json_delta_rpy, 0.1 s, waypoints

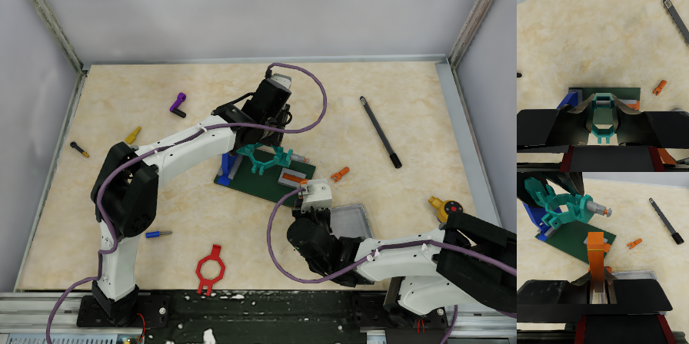R 229 -109 76, 94 11 -33, 12 -99 2, 16. L 408 -30 120, 65 -23 -72, -33 -94 0, 32. Camera -167 -35 953, 49 4 -87, 1 -100 -4

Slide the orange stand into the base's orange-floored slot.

{"right": {"position": {"x": 33.1, "y": -40.1, "z": 10.2}, "rotation": {"roll": 3.8, "pitch": -3.5, "yaw": -17.5}, "grip": 0.00}, "left": {"position": {"x": 1.0, "y": -0.2, "z": 0.6}, "rotation": {"roll": -0.2, "pitch": 0.3, "yaw": -0.5}, "grip": 0.00}}
